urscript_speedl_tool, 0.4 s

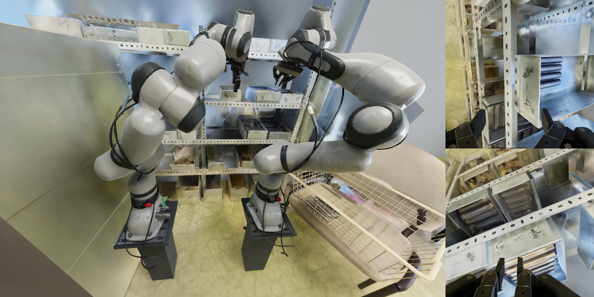R 335 69 934, -6 79 62, -95 -24 21, 21. L 78 104 946, -1 84 54, -8 -54 84, 75. Camera 516, 2 50 87, 100 -5 0

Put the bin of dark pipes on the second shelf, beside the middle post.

speedl(in_tool([0.000, 0.000, 0.000, 0.00, 0.00, 0.00]), a=5) # right
rq_move(197) # right
speedl(in_tool([0.001, -0.020, -0.019, 0.01, 0.01, -0.01]), a=5) # left
rq_move(41) # left
